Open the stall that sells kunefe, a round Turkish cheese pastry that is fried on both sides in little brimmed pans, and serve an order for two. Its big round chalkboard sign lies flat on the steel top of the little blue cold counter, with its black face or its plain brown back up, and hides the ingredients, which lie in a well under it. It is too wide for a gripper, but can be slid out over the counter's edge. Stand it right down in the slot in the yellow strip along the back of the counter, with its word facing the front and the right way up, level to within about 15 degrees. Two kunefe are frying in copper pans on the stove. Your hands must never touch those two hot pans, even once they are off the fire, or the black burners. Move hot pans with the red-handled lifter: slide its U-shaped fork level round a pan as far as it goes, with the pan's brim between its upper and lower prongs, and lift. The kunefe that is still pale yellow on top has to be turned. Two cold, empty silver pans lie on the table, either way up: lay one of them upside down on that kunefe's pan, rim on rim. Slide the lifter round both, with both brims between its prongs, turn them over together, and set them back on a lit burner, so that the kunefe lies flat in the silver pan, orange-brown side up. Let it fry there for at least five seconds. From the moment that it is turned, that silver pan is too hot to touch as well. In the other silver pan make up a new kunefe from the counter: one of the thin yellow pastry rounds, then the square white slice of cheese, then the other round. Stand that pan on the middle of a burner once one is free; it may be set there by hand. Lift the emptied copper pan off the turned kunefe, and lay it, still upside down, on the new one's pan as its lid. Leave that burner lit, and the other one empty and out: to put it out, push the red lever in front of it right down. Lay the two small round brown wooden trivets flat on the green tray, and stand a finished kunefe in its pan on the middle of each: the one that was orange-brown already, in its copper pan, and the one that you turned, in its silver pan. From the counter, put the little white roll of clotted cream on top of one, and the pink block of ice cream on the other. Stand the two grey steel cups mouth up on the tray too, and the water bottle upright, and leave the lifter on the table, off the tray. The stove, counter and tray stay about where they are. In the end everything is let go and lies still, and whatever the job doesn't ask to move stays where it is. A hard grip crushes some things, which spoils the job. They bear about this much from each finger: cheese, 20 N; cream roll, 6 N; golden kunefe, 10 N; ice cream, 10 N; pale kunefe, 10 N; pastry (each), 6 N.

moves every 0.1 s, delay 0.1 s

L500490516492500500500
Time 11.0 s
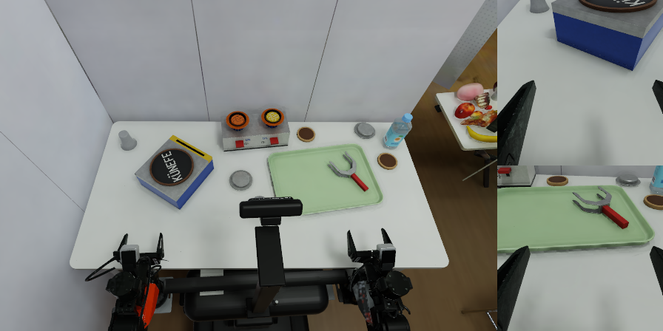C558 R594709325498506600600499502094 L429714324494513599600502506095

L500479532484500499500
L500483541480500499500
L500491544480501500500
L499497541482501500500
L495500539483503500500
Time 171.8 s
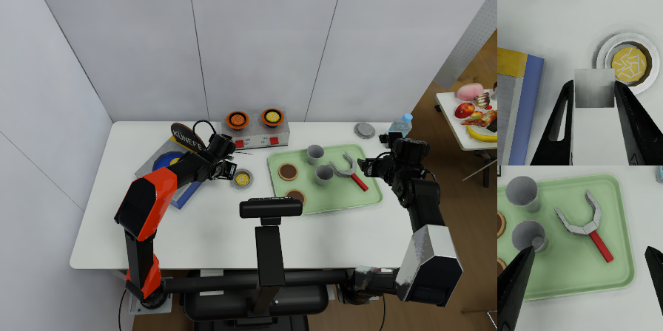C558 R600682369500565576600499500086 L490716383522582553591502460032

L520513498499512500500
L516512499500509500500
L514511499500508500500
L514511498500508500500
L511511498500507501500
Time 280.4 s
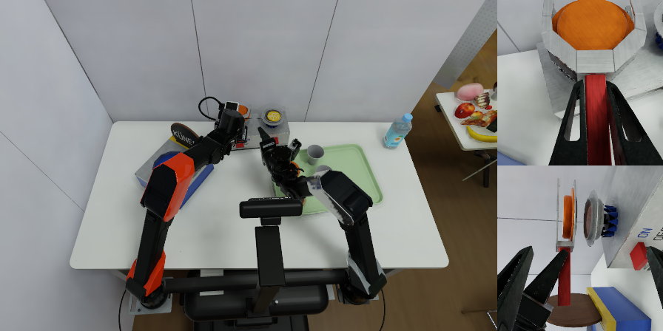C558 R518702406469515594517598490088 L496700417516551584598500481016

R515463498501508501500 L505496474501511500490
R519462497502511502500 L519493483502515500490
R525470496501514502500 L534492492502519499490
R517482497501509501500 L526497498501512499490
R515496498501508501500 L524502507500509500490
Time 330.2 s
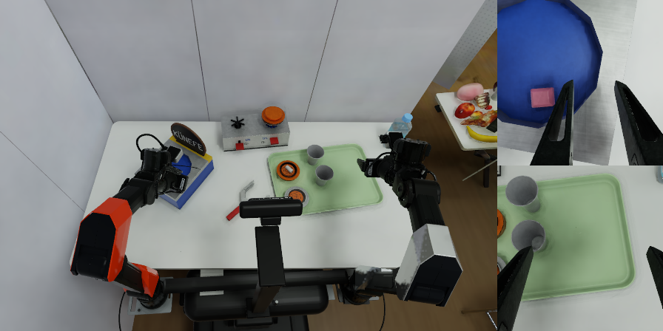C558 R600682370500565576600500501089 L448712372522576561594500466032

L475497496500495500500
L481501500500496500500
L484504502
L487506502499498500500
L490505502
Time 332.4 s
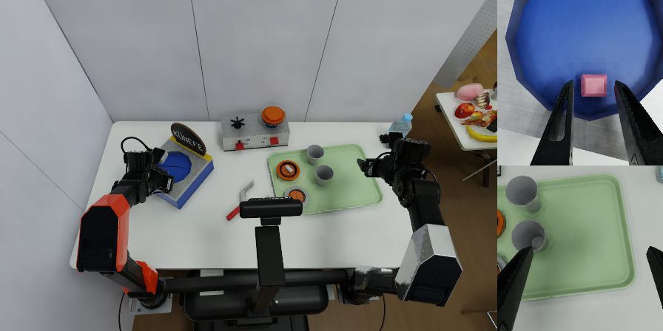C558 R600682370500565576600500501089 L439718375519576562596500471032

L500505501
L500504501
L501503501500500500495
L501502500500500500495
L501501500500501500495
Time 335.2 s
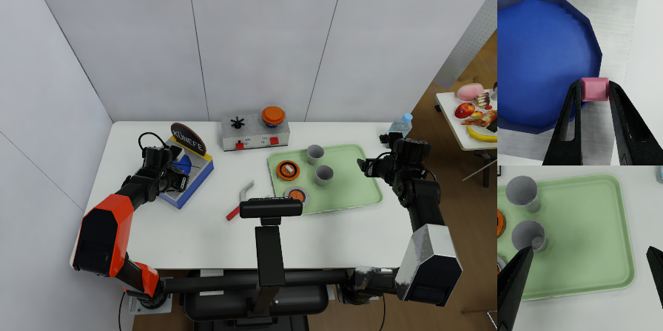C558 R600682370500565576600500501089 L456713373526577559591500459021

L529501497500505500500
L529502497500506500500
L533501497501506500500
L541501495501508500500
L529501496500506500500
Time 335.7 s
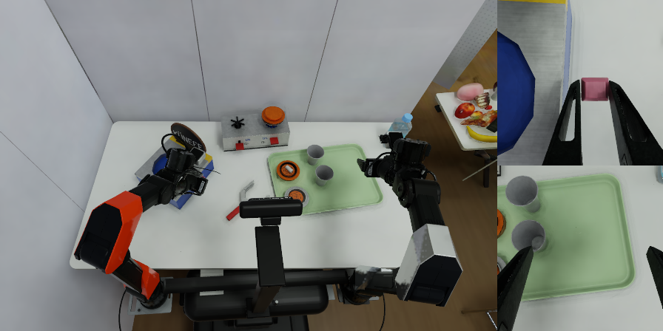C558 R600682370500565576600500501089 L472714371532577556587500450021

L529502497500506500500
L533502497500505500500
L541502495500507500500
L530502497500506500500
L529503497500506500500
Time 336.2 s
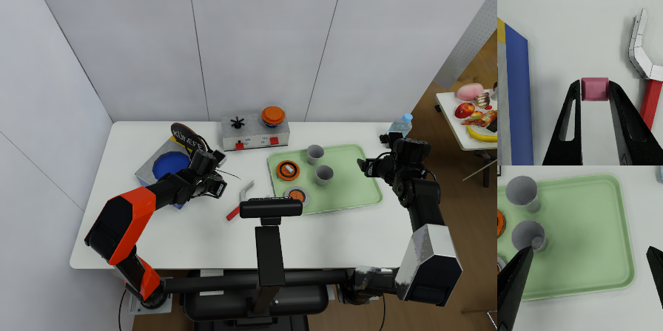C558 R600682370500565576600500501089 L487714369537577552581500442022

L534502496500506500500
L541502494500507500500
L530503496500505500500
L529504496499505500500
L533503496499506501500
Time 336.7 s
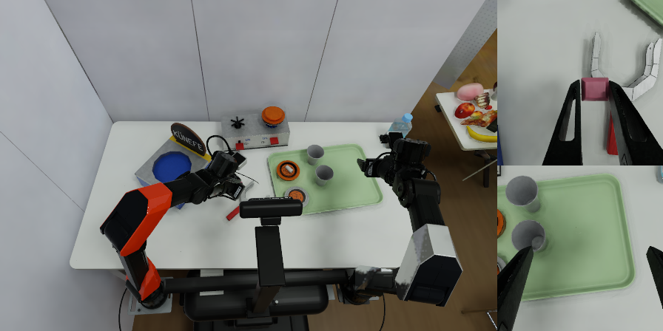C558 R600682370500565576600500501089 L501714368542576549576500435022

L540503494500508501500
L529504496500505501500
L529505496500505500500
L534504495500506500500
L541504493500507500500
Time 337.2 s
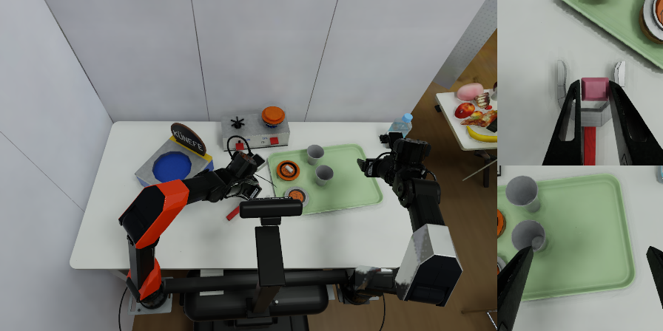C558 R600682370500565576600500501089 L517714366548575545569500427022

L529504495499505501500
L529505496499505501500
L534504495500506500500
L541504493500508500500
L529505494499505501500
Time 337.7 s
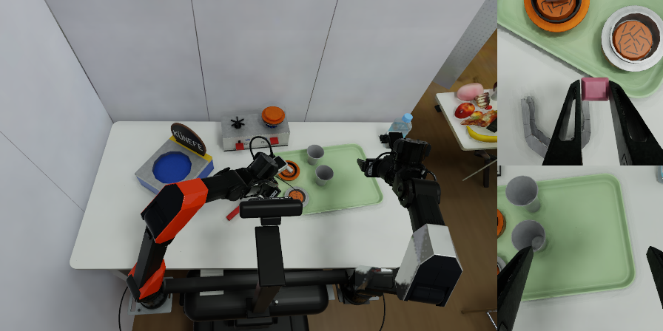C558 R600682370500565576600500501089 L532715364552576540561500421022

L526506496500504501500
L525506496500505500500
L525505495500505500500
L520506496499504501500
L517505496499503501500
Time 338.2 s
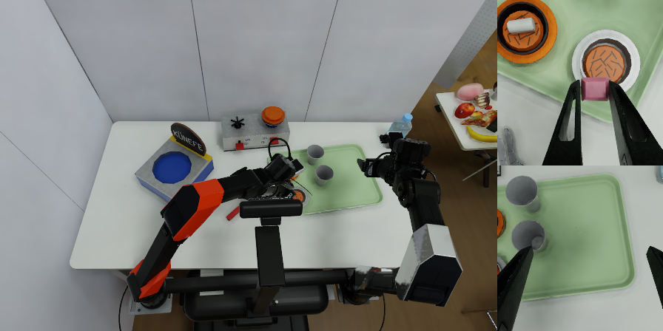C558 R600682370500565576600500501089 L543716363554576537556501417022

L512504497
L509506497500502500500
L507506497
L507507497
L508507497
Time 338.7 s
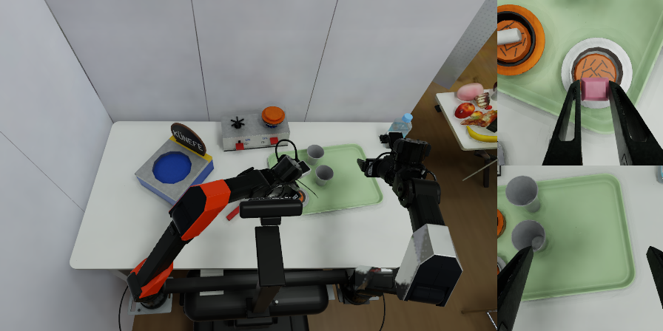C558 R600682370500565576600500501089 L546718363554577535554501416022

L507505498500501500500
L505505498
L503505499
L502504498
L501503498
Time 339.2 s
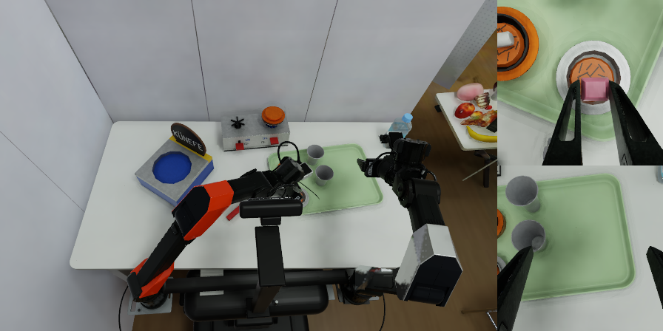C558 R600682370500565576600500501089 L547720363554577535554501416022

L502501498
L502500499
L502500499
L502500499
L502500499
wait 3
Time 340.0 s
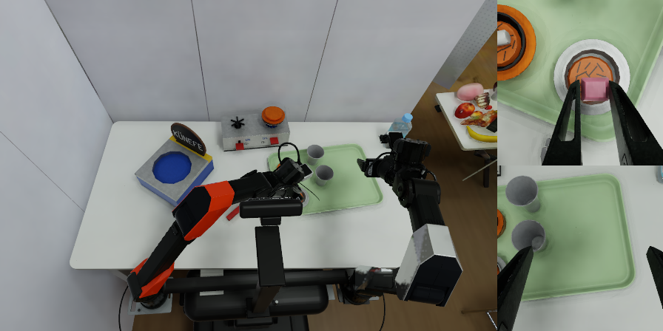C558 R600682370500565576600500501089 L548721362554577535553501415022

hold
L501507501
L502513502
L501516501
L500514501499501501500
L500510502
L500508503
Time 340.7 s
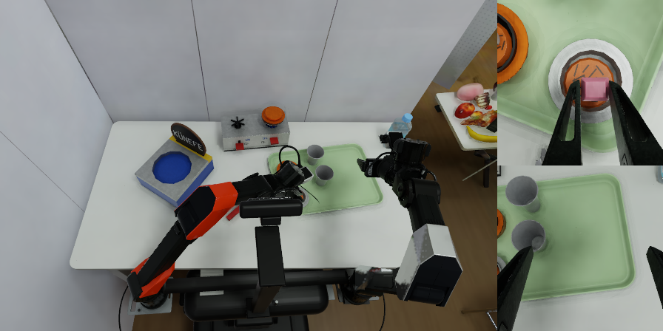C558 R600682370500565576600500501089 L549726362555576534552500415022

L500509503
L500508503
L499507503
L499506503
L498505503500499501514
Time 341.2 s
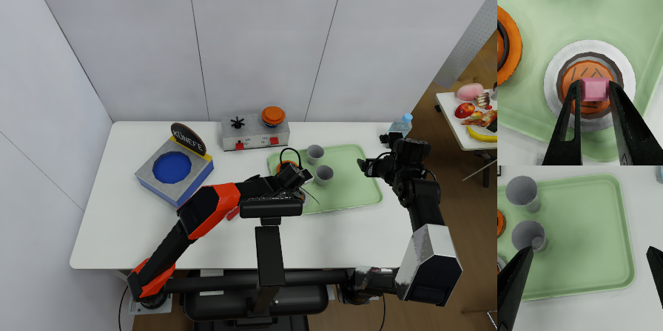C558 R600682370500565576600500501089 L550729363555576534552500415022

L498503503500499501507
L498501502
L498501502
L498500502
L498500502
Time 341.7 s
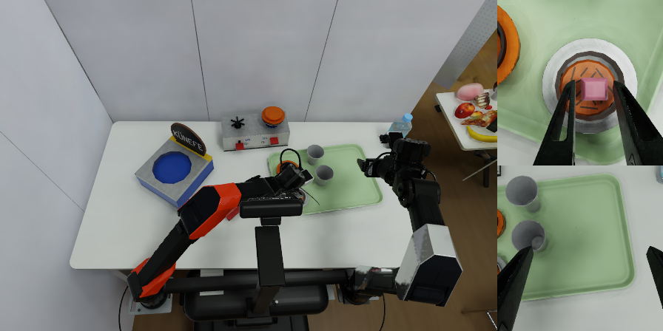C558 R600682370500565576600500501089 L550729363555577533552500415029

L498500502
L499500502
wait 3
R511504509501503499500 L496491498
R521509519501506499500 L491483496
R528514525500507500500 L489476495
R518513516499504500500 L493479497
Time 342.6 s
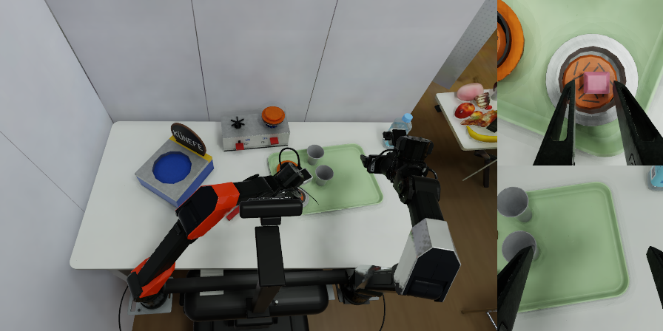C558 R606684375505563577600499495089 L548726362554577533552500415029

R518512516500505500500 L485483498500498499500
R522511520501506500500 L475483497500496499500
R528513525501507500500 L468480498501495499500
R519512516499505500500 L479481499501497499500
R518510516500504500500 L477484501501496498500
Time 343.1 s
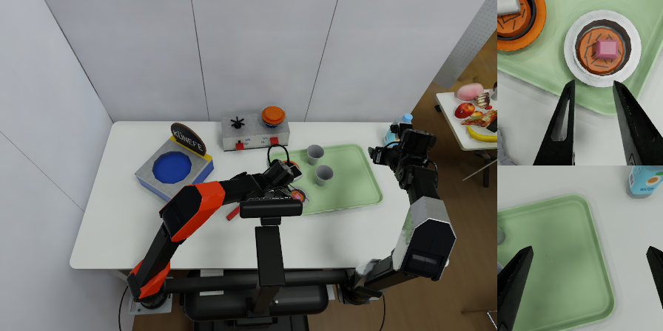C558 R616690384511563577599499487089 L538719361553577536556500417029

R521508519501505500500 L469489502501494499500
R527511524502507500500 L460490503501492500500
R520512518500505500500 L472488502502494499500
R520511517500505500500 L472487502502494498500
R523510520501506500500 L468488502501493498500
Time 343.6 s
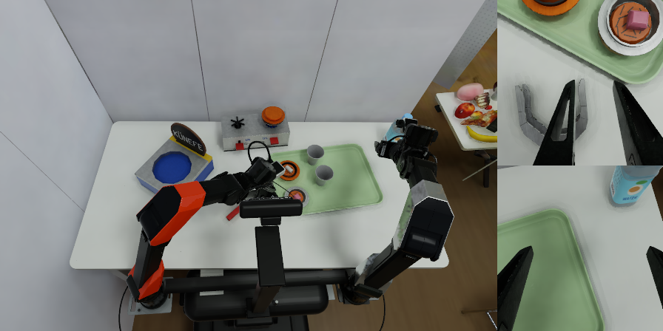C558 R625693393517562577598499479089 L525716361549577541563501423029

R527510524502507500500 L460488504501492499500
R520511517500505500500 L471488502502494499500
R519511517500505500500 L471489502502494499500
R522510520501505500500 L468489502501493499500
R527511524502506499500 L461489503501492499500
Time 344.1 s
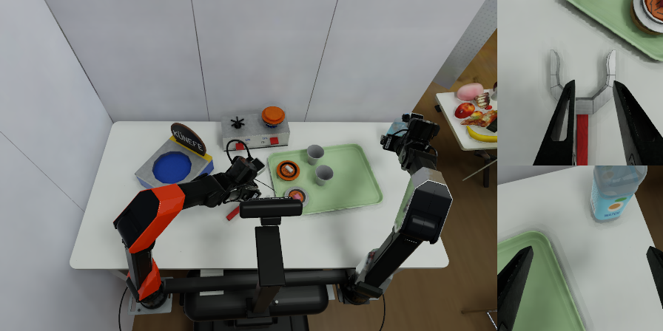C558 R634697403524559577596499470089 L509713363544576547572501431029

R520511517500505500500 L472489502501494498500
R515510515500504500500 L471490501501494499500
R515508515501503500500 L467490502501494499500
R517508517501504500500 L461489503502492499500
R513509512500503500500 L471490501501494499500
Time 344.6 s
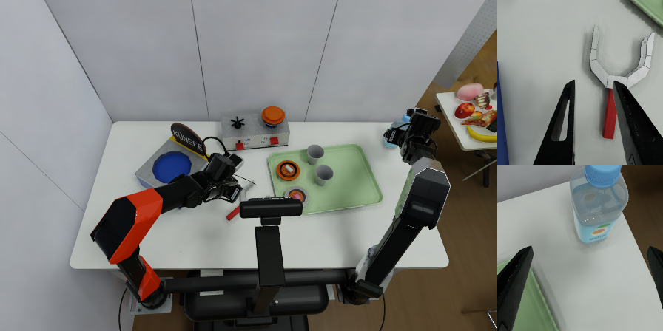C558 R643701411530558575593499464089 L493709365539575554580501440029

R508507509 L472491500501495499500
R505506507 L467491501501494499500
R505504507 L460490501501492499500
R504504505 L471491500501494499500
R503503503 L472491501501495499500
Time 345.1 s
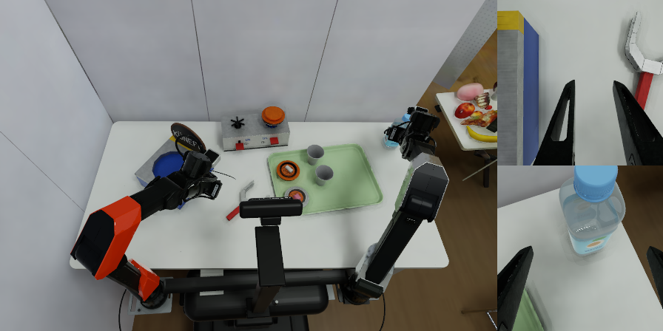C558 R645704414530559575593499463089 L478705366534573559586501449029

R503501503 L468492501501494500500
R503501503 L461491502501492500500
R503501502 L472492500501495499500
R502502501 L472492501501494499500
L467492501501493499500
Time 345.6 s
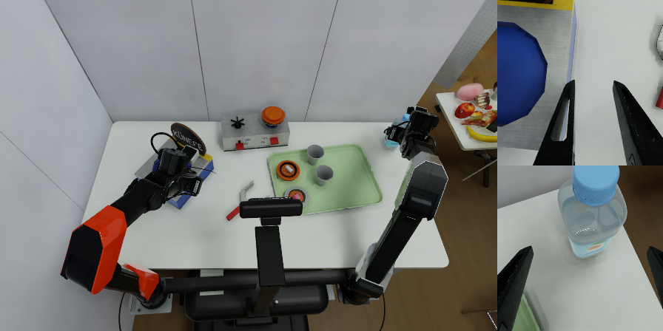C558 R645705415530559575593499463089 L464702367528573562590501457029

L461490501501492500500
L472492500501494500500
L473492501501494499500
L468491502501494499500
L461490502501492500500
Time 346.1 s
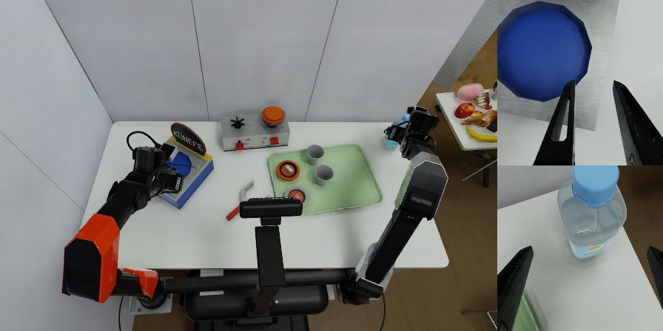C558 R645705415531558575593499463089 L448699367522572565594501467029

L472492501501493500500
L473492502501493499500
L468492502501494499500
L462491503501492500500
L472494502501493500500
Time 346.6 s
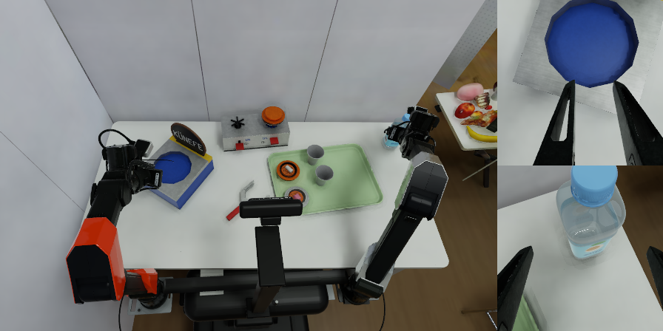C558 R645705415531558575593499463089 L432695368515571569598501478029

L477495502500495500500
L480496501500496499500
L480496502500496499500
L484498501500497500500
L488499501500497500500
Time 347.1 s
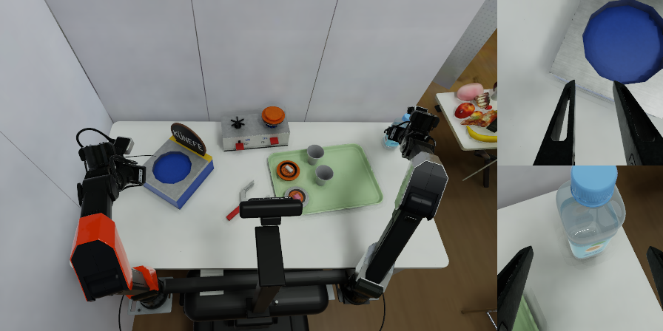C558 R645705415531558575593499463089 L422692369510570570599501486029

L491499501
L492499501499499499500
L492499501499498500500
L493499500
L493499500500499500500
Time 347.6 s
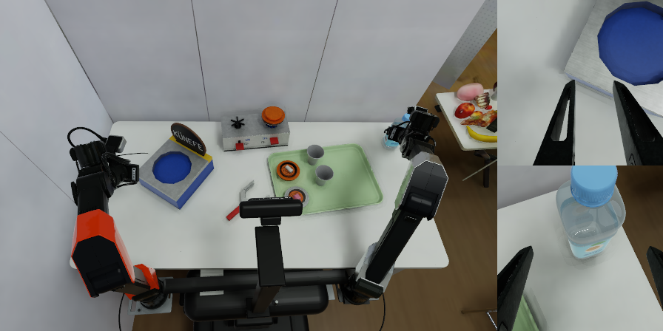C558 R645705415531558575593499463089 L418692369508571571599501489029

L494499500
L498500500
hold
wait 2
R505507512
R510514523
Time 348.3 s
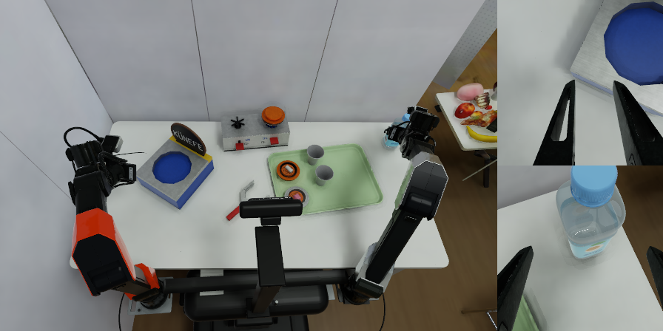C558 R646705417531558575593499463089 L416691369507570571599501490029

R508514519
R506515515
R506510516
R506507516
R504509512
